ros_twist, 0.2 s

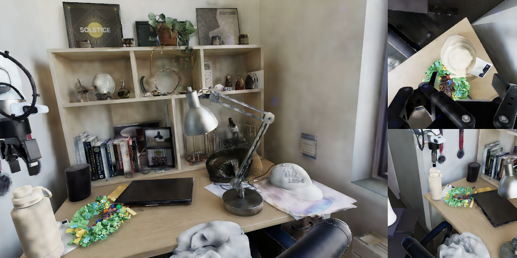R 316 294 292, -1 -2 -100, -4 100 -2, 88. Camera 59 -393 489, 89 42 -19, 42 -91 -7

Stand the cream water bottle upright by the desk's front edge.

twist: {linear: {x: -0.011, y: -0.013, z: -0.003}, angular: {x: 0.01, y: -0.01, z: -0.07}}
gripper: {position: 0.087}
